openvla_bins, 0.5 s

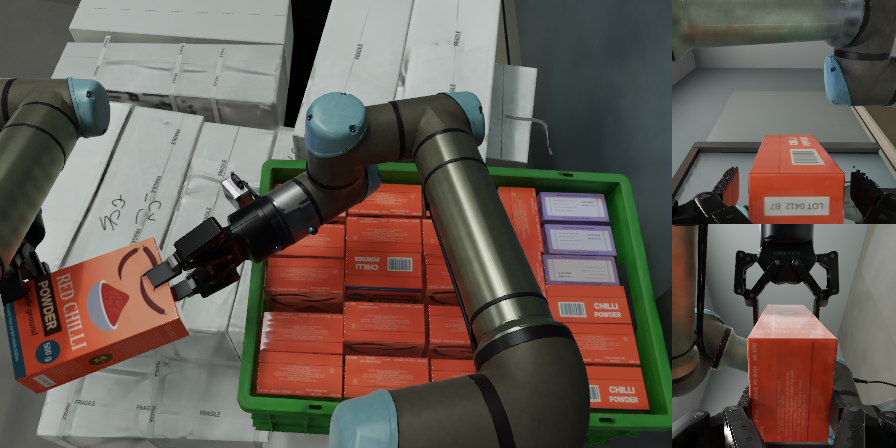R -218 81 779, -82 51 -28, 1 49 87, 59. L -376 112 762, 40 80 -45, 0 49 87, 88. Camera 1061, 0 -49 -87

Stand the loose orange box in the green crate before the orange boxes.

194 101 118 145 159 93 57 128 128 128 128 128 128 255
